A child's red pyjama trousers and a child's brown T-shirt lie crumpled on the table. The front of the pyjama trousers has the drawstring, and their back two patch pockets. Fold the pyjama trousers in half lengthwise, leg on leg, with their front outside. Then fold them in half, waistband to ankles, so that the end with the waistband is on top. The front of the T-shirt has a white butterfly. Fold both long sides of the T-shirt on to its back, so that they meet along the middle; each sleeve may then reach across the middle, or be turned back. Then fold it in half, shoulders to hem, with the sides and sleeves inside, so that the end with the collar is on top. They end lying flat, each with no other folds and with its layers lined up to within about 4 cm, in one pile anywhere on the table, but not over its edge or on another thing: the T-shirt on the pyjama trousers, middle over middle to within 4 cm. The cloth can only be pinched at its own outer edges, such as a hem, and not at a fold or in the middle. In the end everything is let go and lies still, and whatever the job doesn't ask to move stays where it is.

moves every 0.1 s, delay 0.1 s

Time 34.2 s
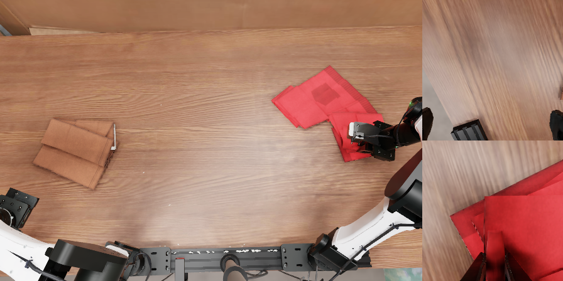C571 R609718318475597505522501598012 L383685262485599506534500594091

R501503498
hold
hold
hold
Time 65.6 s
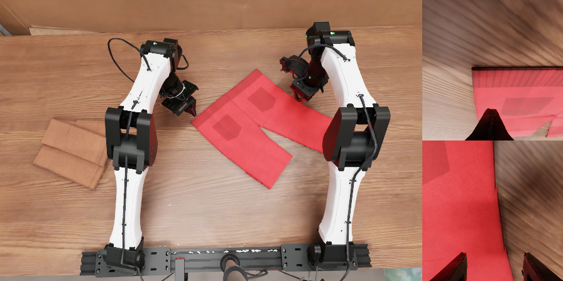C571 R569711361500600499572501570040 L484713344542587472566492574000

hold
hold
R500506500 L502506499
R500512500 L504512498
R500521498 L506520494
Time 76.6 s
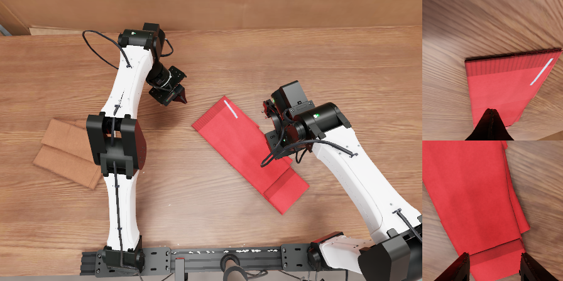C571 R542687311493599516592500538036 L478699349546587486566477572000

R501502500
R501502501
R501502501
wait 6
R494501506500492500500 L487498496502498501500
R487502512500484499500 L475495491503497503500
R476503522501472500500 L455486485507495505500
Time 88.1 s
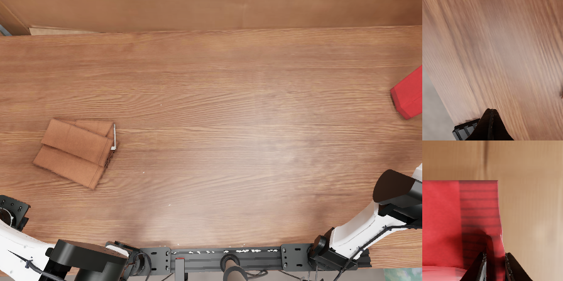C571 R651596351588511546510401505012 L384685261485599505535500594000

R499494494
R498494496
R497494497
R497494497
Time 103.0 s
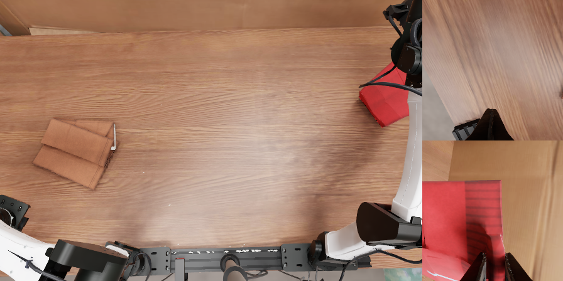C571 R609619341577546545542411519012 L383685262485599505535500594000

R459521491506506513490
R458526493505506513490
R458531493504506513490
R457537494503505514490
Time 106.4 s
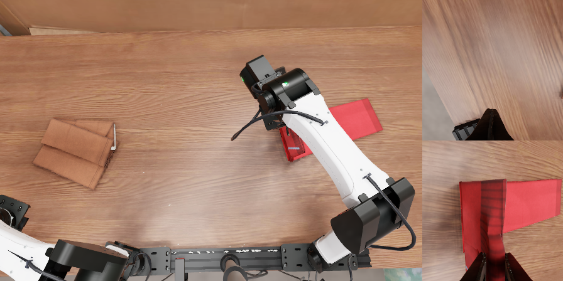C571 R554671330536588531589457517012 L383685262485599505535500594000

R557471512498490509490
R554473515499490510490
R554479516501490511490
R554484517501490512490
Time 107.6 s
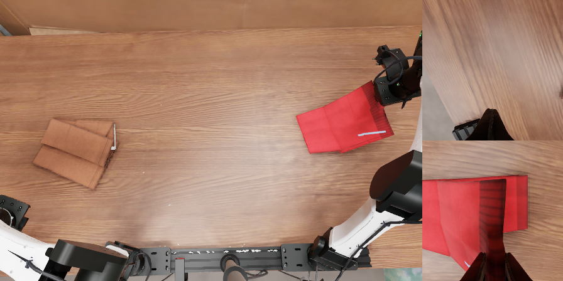C571 R614684344501598521597495522012 L383685262485599505535500594000

R534539515503494509490
R532540514504495507490
R526540512504496505490
R521540509504496503490
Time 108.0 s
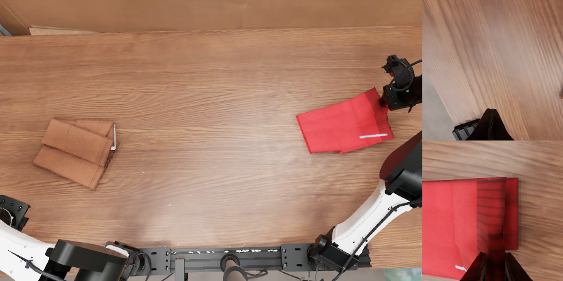C571 R624699348495598521597500524012 L383685262485599505535500594000

R515540504503496503490
R511543499500497503490
R508540497500498503490
R506537497500498503490
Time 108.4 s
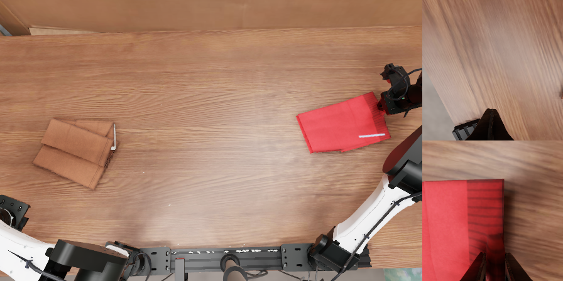C571 R628713350495597523597499525012 L383685262485599505535500594000

R504523496500498503490
R503512496500498503490
R503503497
R503501497
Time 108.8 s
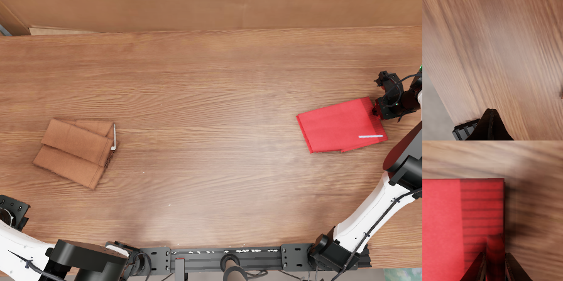C571 R628718350494597522597500526012 L383685262485599505535500594000

R503501497
R503501497
R502501498
hold
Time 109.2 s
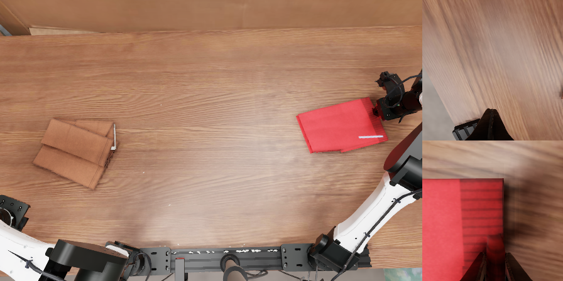C571 R629718349492597523596501526012 L383685262485599505535500594000

hold
hold
hold
R500501499500501500525
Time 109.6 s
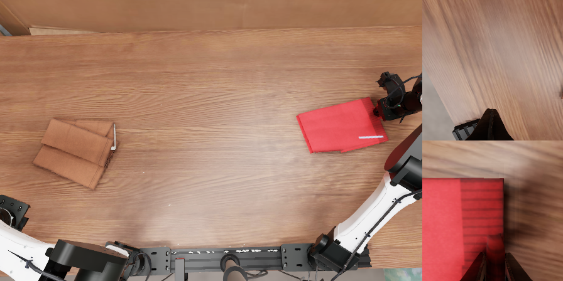C571 R629718349492597524596502527012 L383685262485599505535500594000

R500500499500501500525
R501500500500501500518
R501498501
R501498501
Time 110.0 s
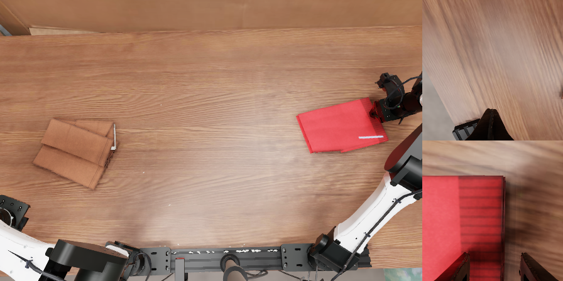C571 R629719349491597523596502527036 L383685262485599505535500594000

R501498501
R502491498
R503484495
R503468493
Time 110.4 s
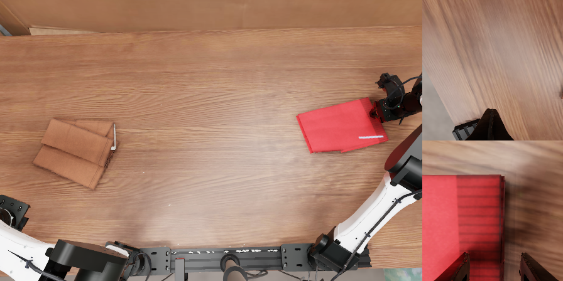C571 R629719348491597523596502527036 L383685262485599505535500594000

R504453493
R506436501505499497500
R508423506507499495500
R507435508508498494500
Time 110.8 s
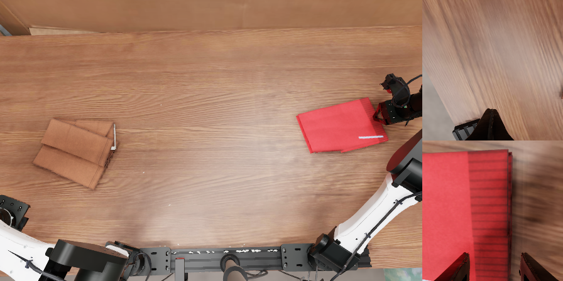C571 R629708344488598518597507525036 L383685262485599505535500594000

R506455508509498494500
R503472504506498496500
R501479501504499498500
R500479502504499498500
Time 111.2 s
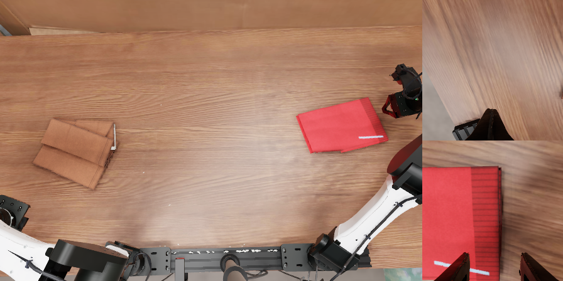C571 R630704345490597521597504526036 L383685262485599505535500594000

R500479502504499498500
R501480503504499497500
R502482503504499497500
R501489502
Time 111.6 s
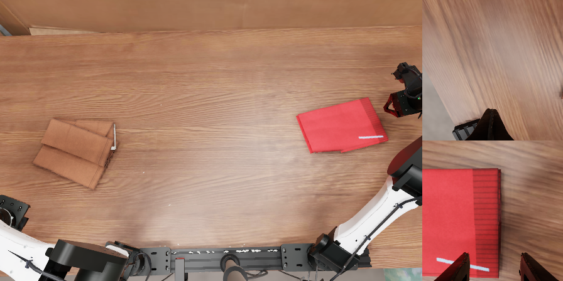C571 R630699345492597523596502526036 L383685262485599505535500594000

R500498501
R499502500
R500503500
R500503500
R500503500
R500503500
R500503500
R500503500
R500503500
R500503500
R500503500
R500503500
R500502500
R500503500
R500502500
R500502500
R500502500 L503505511504507501514
R500502500 L507510523507515502508
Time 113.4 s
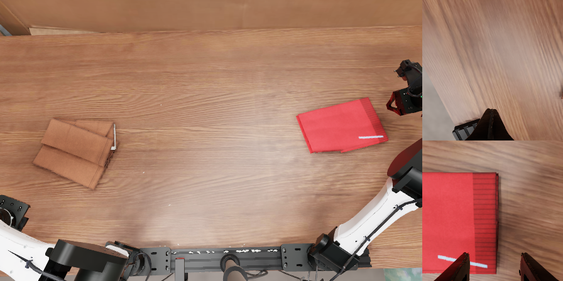C571 R630698346492597524596501527036 L383685262484598506535500594003

R500502500 L517517538511526503513
R500502500 L528520549514536503508
R500502500 L533520554516541504516
R500502500 L536520555517543504511
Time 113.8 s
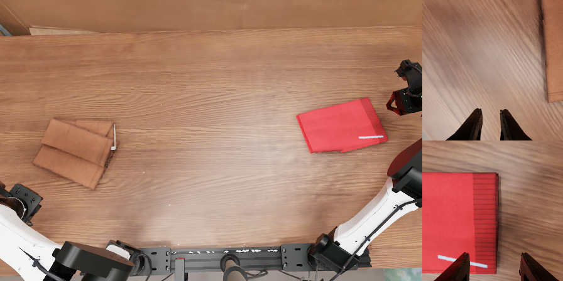C571 R630698346492597524596501527036 L387691276482596523561493579022

R500502500 L539518554517543505512
R500502500 L542516552518544505507
L545515549518544506500
L547514547518544506500
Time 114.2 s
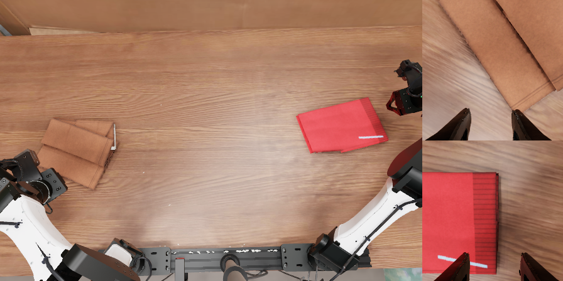C571 R630698346492597524596501527036 L396697293489588546589488544033

L550513544518543506500
L551513543519543507500
L554516538518543506500
L557520534517543505500
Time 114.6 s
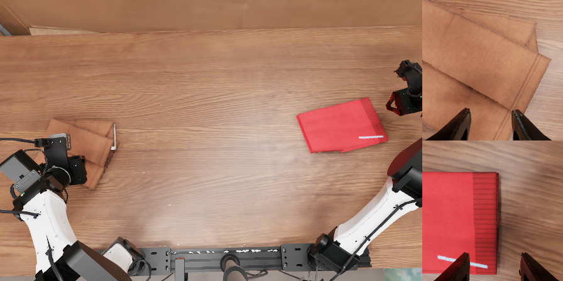C571 R630698346492597524596501527036 L408700309503576565600495500033

L543515519512531502500
L528509506506519500500
L516503500503510499500
L512502500502506499500
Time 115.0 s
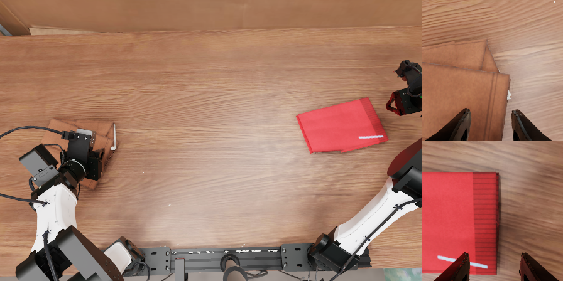C571 R630698346492597524596501527036 L416703314516570569597500477033

L510503499502505498500
L509503499501504498500
L508503498501503498500
L505502499
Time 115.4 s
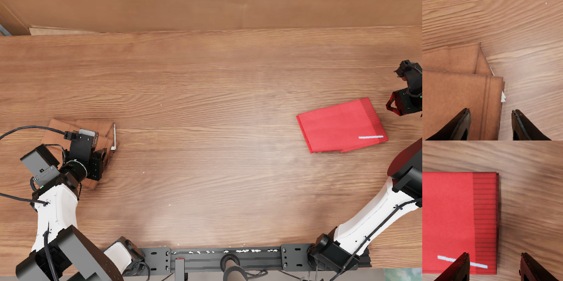C571 R630698346492597524596501527036 L418704314519569570597499474033

L503502499
hold
hold
hold
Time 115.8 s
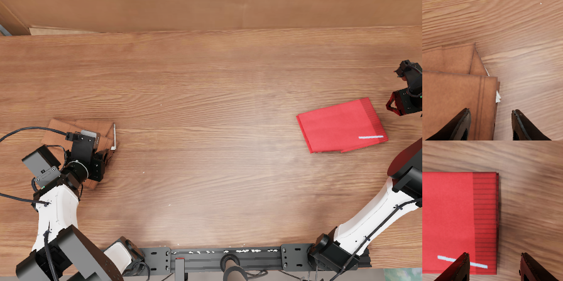C571 R630698346492597524596501527036 L419704314521569570596499473033

hold
L501506504
L502511508
L504519511
L504524512497498499500
L502525508496497499500
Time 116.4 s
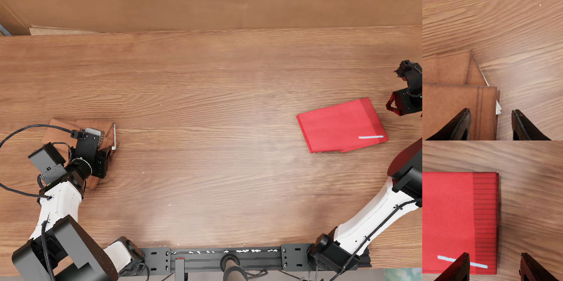C571 R630698346492597524596501527036 L421708319522567571595501469033

L499523504496496499500
L497517500497495499500
L497512499497496499500
L497509498497496499500
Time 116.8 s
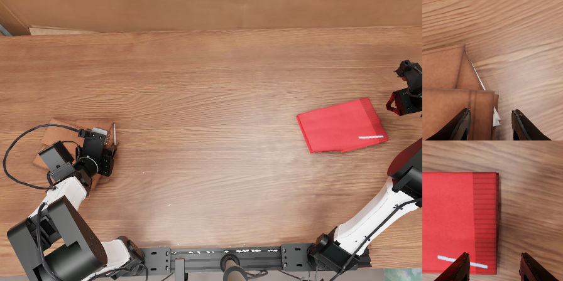C571 R630698346492597524596501527036 L422714320522568570595500470033

L496508499498496500500
L496506499498497500466
L496505499498497500466
L496503499498497500489
